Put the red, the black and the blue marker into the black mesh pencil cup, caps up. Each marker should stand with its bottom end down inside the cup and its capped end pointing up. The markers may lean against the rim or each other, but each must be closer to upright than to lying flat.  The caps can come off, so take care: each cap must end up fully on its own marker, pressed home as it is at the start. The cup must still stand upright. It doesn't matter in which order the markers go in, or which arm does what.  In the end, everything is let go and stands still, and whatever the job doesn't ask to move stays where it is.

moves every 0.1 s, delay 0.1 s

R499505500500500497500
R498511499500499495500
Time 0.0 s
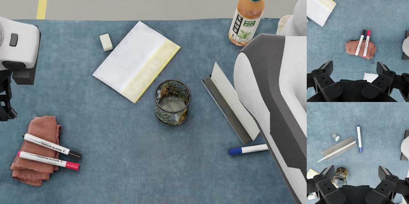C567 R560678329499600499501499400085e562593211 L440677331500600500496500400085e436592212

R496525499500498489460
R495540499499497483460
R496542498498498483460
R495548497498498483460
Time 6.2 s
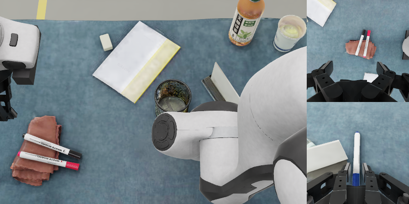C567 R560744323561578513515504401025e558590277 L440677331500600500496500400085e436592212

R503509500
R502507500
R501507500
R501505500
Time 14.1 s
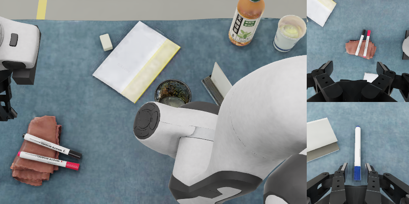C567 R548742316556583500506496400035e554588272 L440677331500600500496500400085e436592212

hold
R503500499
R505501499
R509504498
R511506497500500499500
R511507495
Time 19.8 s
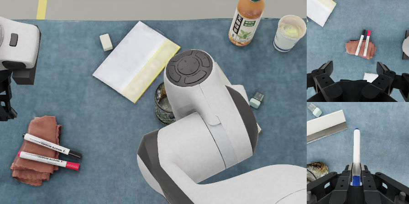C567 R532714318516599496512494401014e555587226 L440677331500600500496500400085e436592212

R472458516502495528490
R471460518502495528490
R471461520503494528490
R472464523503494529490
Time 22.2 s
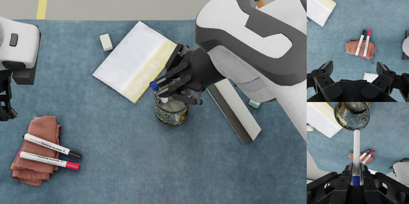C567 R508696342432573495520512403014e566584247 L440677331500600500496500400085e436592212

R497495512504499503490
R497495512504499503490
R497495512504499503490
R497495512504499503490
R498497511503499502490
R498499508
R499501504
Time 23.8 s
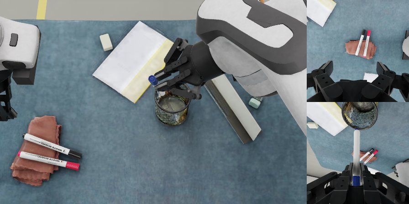C567 R507696345430571497521516404014e565584251 L440677331500600500496500400085e436592212

R508544509
R509549511
R507539510
R506534510
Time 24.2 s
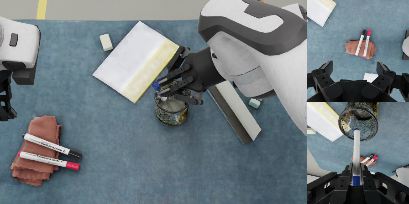C567 R509707346429571497521516403014e562585259 L440677331500600500496500400085e436592212

R505528510
R504524510
R504517507
R504515506
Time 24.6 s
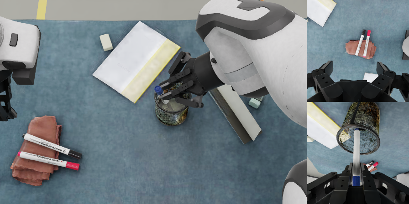C567 R510715348430571496521515403014e558587267 L440677331500600500496500400085e436592212

R504513506
R504512505
R504511505
R504511504
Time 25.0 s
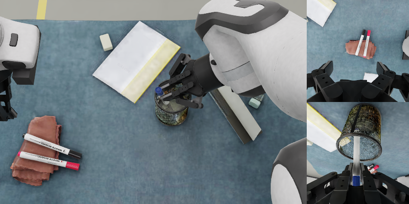C567 R510719349430571496521515404014e557588271 L440677331500600500496500400085e436592212

R505511504
R505510504
R505508504
R504507504
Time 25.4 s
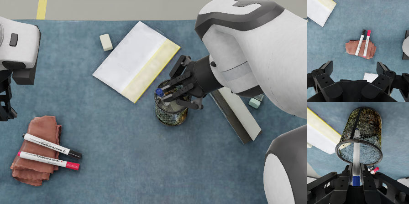C567 R511722350430571496521515404014e556589274 L440677331500600500496500400085e436592212

R504504503
R503503503
R503502502501501500514
R503501502501501500514
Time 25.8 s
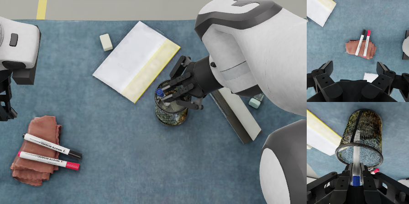C567 R511723350430571496521515404014e555589275 L440677331500600500496500400085e436592212

R504501502501501500514
R504501501500501499507
R504501501
R504501501
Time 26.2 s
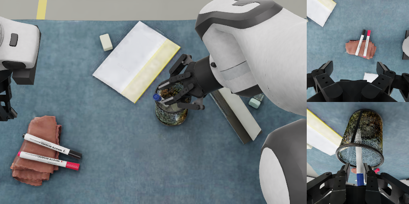C567 R511723350430571496521516404027e555589275 L440677331500600500496500400085e436592212

R503501501
R503501501
R503501501
R503501501
R503501501
R502501500
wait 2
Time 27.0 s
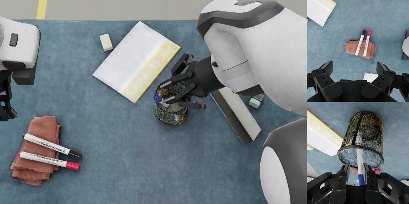C567 R512723351430571497520516403027e555589275 L440677331500600500496500400085e436592212

hold
hold
hold
hold
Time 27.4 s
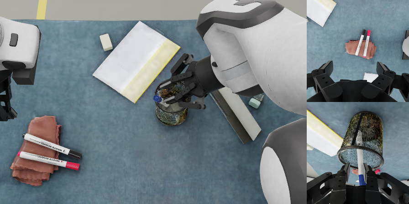C567 R511723351430571497521516403027e555589275 L440677331500600500496500400085e436592212

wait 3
R502495499 L502505499500501502500
R504490499 L504510497501502505500
R508480499 L510523494502504511460
R512469498 L514535491503506516460
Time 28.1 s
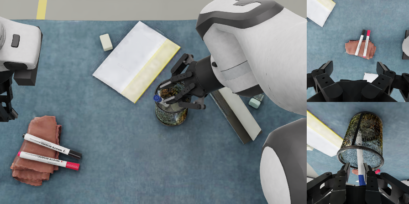C567 R512723351430572497520516403027e556589275 L440678330499600500495500400085e437592212

R512464498 L514536491504505516460
R518455496501500499540 L515539490504505516460
R523451492501500498540 L513540491505505516471
R528448489501500497540 L513542492505506517481
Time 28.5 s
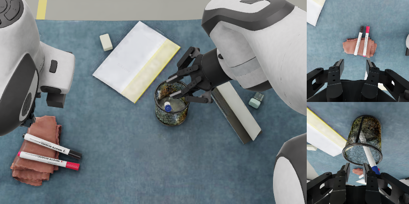C567 R516717353433574497521515403033e558588270 L445688328484599502489501401039e439592212

R521458486501500498540 L509532494504504513490
R525463482500500498534 L510534495504504513500
R530467479500499496522 L511537497504505514500
R537468478499499494510 L513543497504505515500
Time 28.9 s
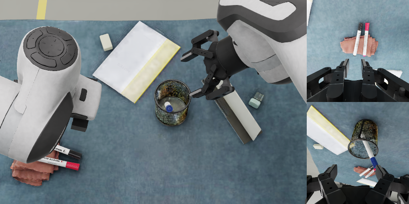C567 R524707353437577498521515403080e563585261 L448697325471595507483502401025e442592212

R530472480500500496500 L512538497502504512500
R532472480500500496500 L511541497502504512500
R534474478500499495500 L509544499502505512500
R539475477500499493500 L509549499502505513500
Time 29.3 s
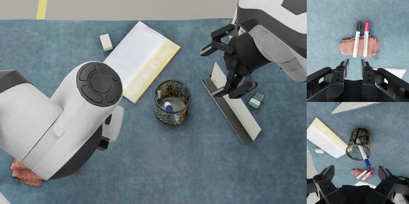C567 R534700352442581498523513404085e566585253 L452708323458590512478503403025e446590218

R531478479500500495500 L509542498501504510500
R532477479500500495500 L509545498500503509500
R532478479500500494500 L507546499501504509500
R533478479500500494500 L507546501501503509500
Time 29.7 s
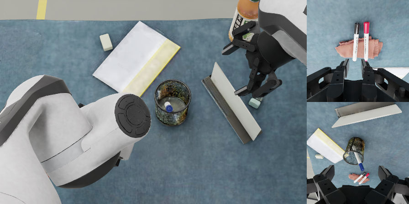C567 R547695349449586498524512404085e568585245 L452720322445582518471502404025e452588232

R527480481500500496500 L511542501500502506500
R520481483500500497500 L513538502498501502500
R514484485 L511532503498500500500
R509486486 L507527504498499500500
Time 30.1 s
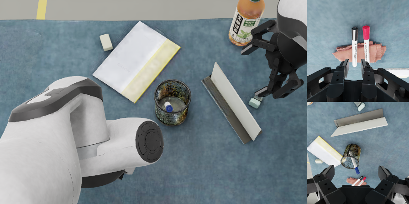C567 R554691348453588499524511404085e568585241 L452729321440577522467501405025e454586247

R507488487499499499500 L506523503499499501500
R506489488 L506519503
R506489489 L507517502
R504489490 L506515503
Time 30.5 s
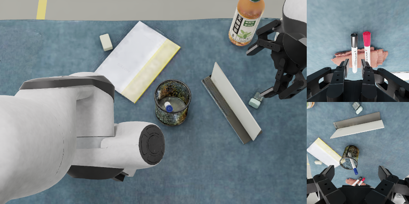C567 R556690347455589498524511404085e568585239 L452735321439576521467500406025e449587262

R503490490 L504514504
R502490490 L502514504
R501491490 L502512504
R501491490 L502510503
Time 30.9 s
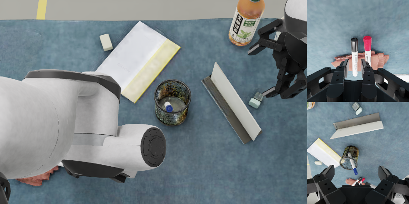C567 R557690347455589498524511404085e568585239 L452738322439576522467500406025e447587267

R501491490 L502508503
R501491490 L502506504
R501491490 L501505504
R501491492 L501504504
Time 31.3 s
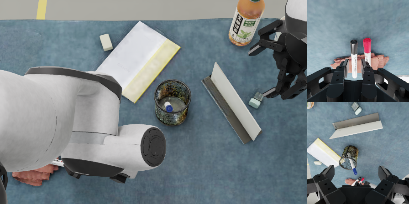C567 R557689346455589498525510404085e568585239 L452739321439576521467499406025e446588270

R500493494 L501504504
R498497496 L501504504
R498501498 L501504504
R497503498 L501504504
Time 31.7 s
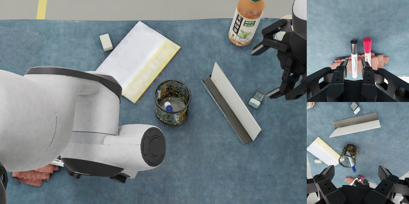C567 R558687345454589498524511404085e569585236 L452739322439576521467500406025e446588270

R498504498 L501505503
R498504498 L502505501
R498504498 L502504500
R498504498 L501502500
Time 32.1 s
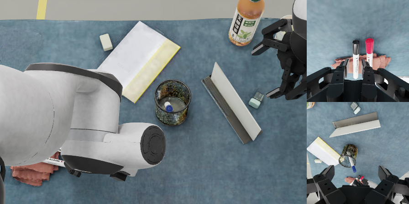C567 R558687345454589498524511404085e569585236 L452739322439576521468500405025e445588272

R498504498
R497504498
R497504498
R498503499
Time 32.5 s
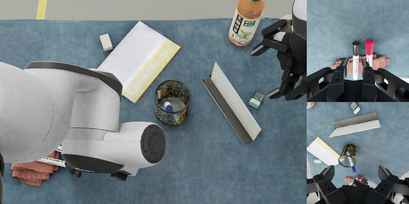C567 R558687344454589498525510404085e569585236 L453740322439577520468500405025e445589273

R498502500
R499502500
R499502500
R499502500
R499502500
R499502500
R499502500
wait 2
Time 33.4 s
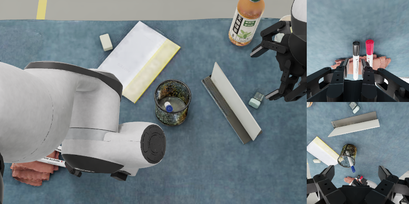C567 R557687344454589497525510404085e569585236 L453740323439577520468500405025e445589273

hold
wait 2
L498502501
L497504501
L493508502
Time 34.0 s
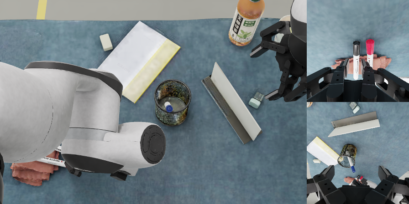C567 R557687344454589498525510404085e569585236 L452740323439576521468501405025e444589274

L491513502
L491515501
L493516499
L496514499
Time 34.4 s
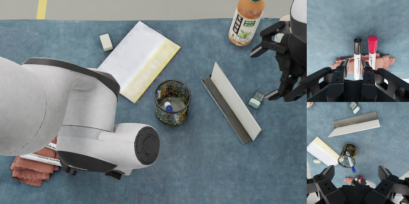C567 R557688344454589498525510404085e569585236 L449742324439576522467501406025e443590276

L498511500
L500508500
L501505501
L501503501
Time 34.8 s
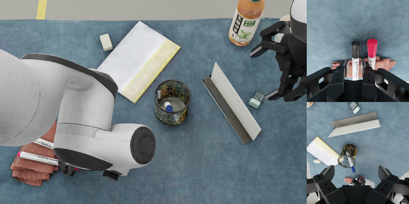C567 R557688344454589498525510404085e569585236 L448744324439576521468500405025e440591281

L502502500
L501502500
L501502500
L501502500
L502502499
L502502499499500500475
L502502499499500500475
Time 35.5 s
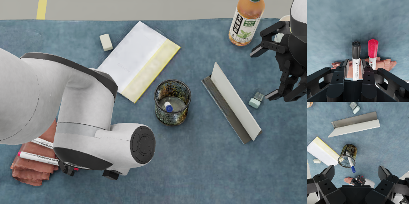C567 R557688344454589498525510404085e569585236 L448745324439576521468500405025e440592281

L502501500500500500476
L502501500500500500487
L502501500500500500487
L502501500500500500487
L502501500
L502501499
L502501499
L502501499
L503493500
L503486500499500499490
L508468502496501493490
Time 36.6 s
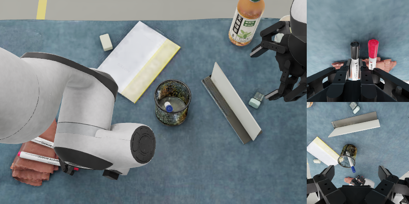C567 R557688344454589498525510404085e569585236 L448745324439576521468500405013e440591280

L513450504492503487490
L515433512493506482490
L512423518496508481490e539484352
L514422519499508479490e520492368
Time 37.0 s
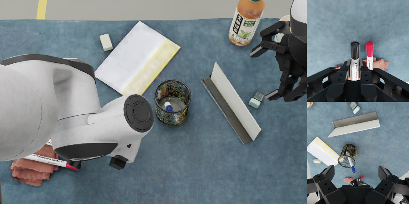C567 R557688344454589498525510404085e569585236 L454738324450587506470490405013e445588266

L522424518499508476490e500498393
L532432516498508474490
L535442513495507474490
L539450512493506475490
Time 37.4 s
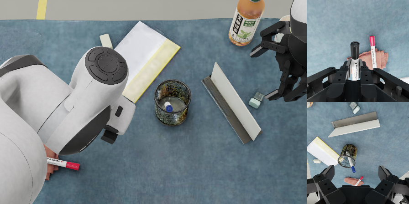C567 R557688344454589498525510404085e569585236 L461717330474596502463492407013e447585241

L542455514491506474490
L546458516491506473490
L548459517491506472490
L551464518491506472490
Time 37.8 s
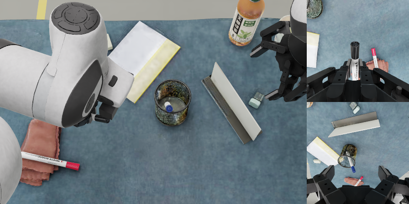C567 R557688344454589498525510404085e569585236 L470707332494600493459491409013e443585239

L553468519491506472490
L541478516494505479490
L542480516494505479490
L546479517493505476490
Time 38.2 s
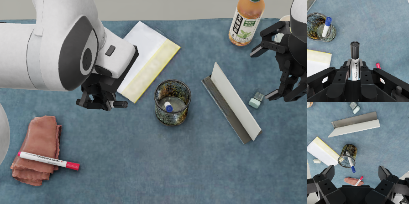C567 R557688344454589498525510404085e569585236 L481699336515597483454491411013e441584244

L553477518492505472490
L556476521493505471490
L557479523493505471490
L559482523493506470490
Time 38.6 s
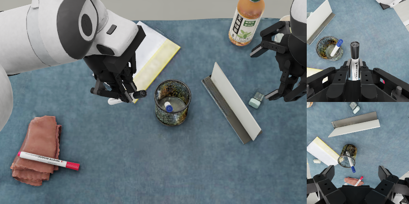C567 R557688344454589498525510404085e569585236 L493696339536589472451492413013e441585254

L558485523493506471490
L554488523495505473490
L546489521497504477490
L540490519499503480490
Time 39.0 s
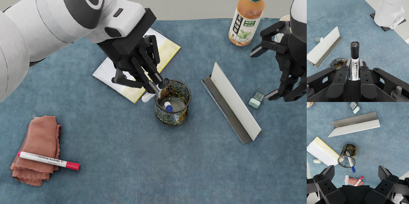C567 R557688344454589498525510404085e569585236 L507695343554575461446495416013e443587267

L535488517500502483490
L531486515501501485490
L528485514502501486490
L525485512503501488490
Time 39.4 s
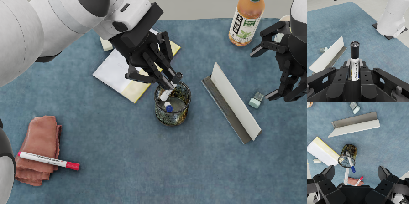C567 R557688344454589498525510404085e569585236 L514697346561566456444496417013e445590277

L521484510504501489490
L520485510505500491490
L521485510505500492490
L521485510506500492490
